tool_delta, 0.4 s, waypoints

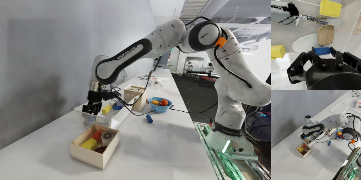R -215 340 501, -15 97 -21, -21 -24 -95, 63. Camera 366, 2 28 96, 100 -8 0

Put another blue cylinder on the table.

R502500410500500500460
